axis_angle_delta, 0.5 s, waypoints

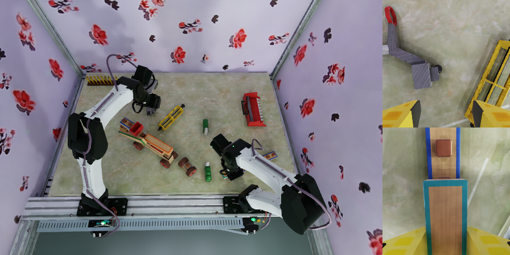R 133 -246 50, 3 -18 -98, -93 -37 4, 31. L 449 119 117, 34 -17 -92, -27 -96 8, 47. Camera -121 -44 912, 48 -3 -88, -2 -100 2

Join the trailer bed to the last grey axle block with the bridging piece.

right position: 0.2 -1.1 -0.1; rotation: -0.66 -0.74 -0.06 4.0; gripper: 0.0
left position: 0.1 2.1 -2.0; rotation: 0.53 0.59 0.61 9.3; gripper: 4.7
